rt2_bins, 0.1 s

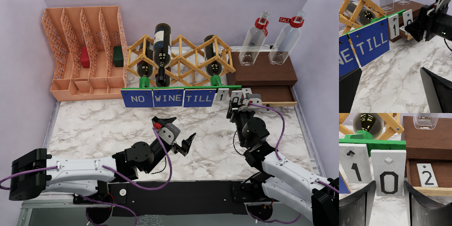R 311 -225 172, 100 2 -1, 3 -100 3, 39. L 173 -10 236, 73 -67 9, -68 -74 0, 86. Camera -170 42 941, 49 -1 -87, -1 -100 0

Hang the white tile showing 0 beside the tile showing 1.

0 128 128 128 129 128 128 158 128 128 128 128 128 128 2
